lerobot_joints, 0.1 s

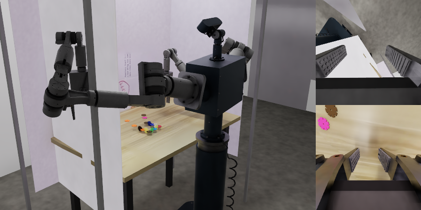R joints -58 83 114 -99 16 133 -2, 485 -379 81, 1 0 -100, 4 -100 0, 43. L joints 21 13 -56 -106 70 -111 -8, 278 505 311, 1 0 -100, 66 75 0, 81. Camera -717 1386 840, 55 -76 -34, -81 -58 0
{"right_j1.pos": -57.8, "right_j2.pos": 83.5, "right_j3.pos": 113.8, "right_j4.pos": -99.3, "right_j5.pos": 15.9, "right_j6.pos": 132.6, "right_j7.pos": -1.7, "right_grip.pos": 53, "left_j1.pos": 20.9, "left_j2.pos": 13.4, "left_j3.pos": -55.7, "left_j4.pos": -105.6, "left_j5.pos": 70.0, "left_j6.pos": -111.2, "left_j7.pos": -7.8, "left_grip.pos": 100}

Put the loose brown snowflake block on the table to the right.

{"right_j1.pos": -53.1, "right_j2.pos": 86.1, "right_j3.pos": 109.9, "right_j4.pos": -90.7, "right_j5.pos": 12.9, "right_j6.pos": 126.2, "right_j7.pos": -1.3, "right_grip.pos": 55, "left_j1.pos": 20.9, "left_j2.pos": 13.4, "left_j3.pos": -55.7, "left_j4.pos": -105.6, "left_j5.pos": 70.0, "left_j6.pos": -111.2, "left_j7.pos": -7.8, "left_grip.pos": 100}
